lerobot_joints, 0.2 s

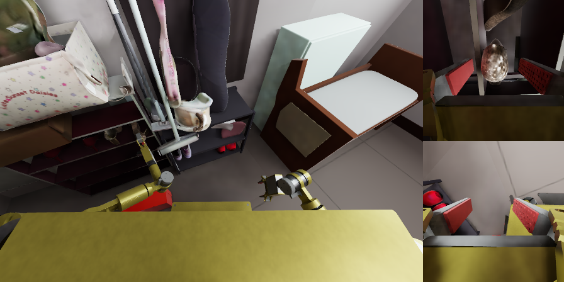R joints -111 93 -117 112 -6 -84 -65, 298 -298 -288, 13 16 -98, -99 3 -13, 71. L joints -93 -94 137 -53 -82 -82 -31, 574 435 -134, 85 53 4, -2 -4 100, 77. Torso joints 10. Base. Camera 63 -2 596, 55 0 -83, -1 -100 0
{"right_j1.pos": -110.8, "right_j2.pos": 92.9, "right_j3.pos": -117.3, "right_j4.pos": 112.3, "right_j5.pos": -6.4, "right_j6.pos": -83.8, "right_j7.pos": -65.1, "right_grip.pos": 85, "left_j1.pos": -93.1, "left_j2.pos": -93.7, "left_j3.pos": 137.2, "left_j4.pos": -53.2, "left_j5.pos": -82.2, "left_j6.pos": -82.0, "left_j7.pos": -31.2, "left_grip.pos": 93, "t1.pos": 10.4, "forward.pos": 0.0, "left.pos": 0.0, "turn_left.pos": 0.0}

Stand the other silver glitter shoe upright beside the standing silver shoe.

{"right_j1.pos": -110.8, "right_j2.pos": 92.9, "right_j3.pos": -117.3, "right_j4.pos": 112.3, "right_j5.pos": -6.4, "right_j6.pos": -83.8, "right_j7.pos": -65.1, "right_grip.pos": 86, "left_j1.pos": -93.1, "left_j2.pos": -93.7, "left_j3.pos": 137.2, "left_j4.pos": -53.2, "left_j5.pos": -82.2, "left_j6.pos": -82.0, "left_j7.pos": -31.2, "left_grip.pos": 91, "t1.pos": 10.4, "forward.pos": 0.0, "left.pos": 0.0, "turn_left.pos": 0.0}
